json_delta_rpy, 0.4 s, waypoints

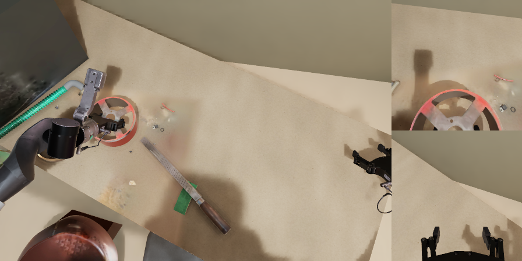R 468 -426 134, 76 33 -56, 39 -92 -1, 71. L 478 323 87, 55 -8 -83, -15 -99 0, 59. Camera 163 16 961, 34 5 -94, 14 -99 0

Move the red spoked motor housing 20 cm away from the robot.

{"left": {"position": {"x": 123.0, "y": -1.5, "z": 6.5}, "rotation": {"roll": -0.4, "pitch": -1.0, "yaw": -0.7}, "grip": 0.25}}
